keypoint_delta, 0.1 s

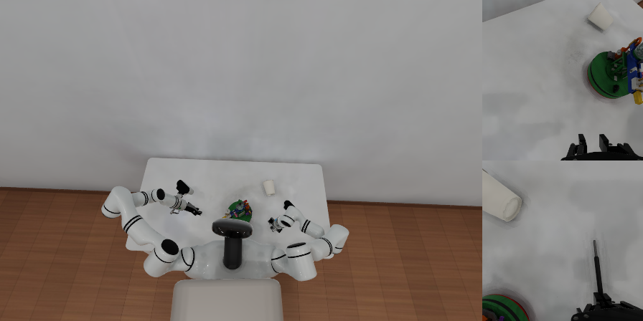R 197 1425 396, -11 98 15, 72 18 -67, 6. L -217 1324 454, 45 89 9, 67 -26 -69, 24. Camera 1473, 1 86 50, 100 -1 0

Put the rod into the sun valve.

R491500492493498505480498510 L500500500497501503503499497
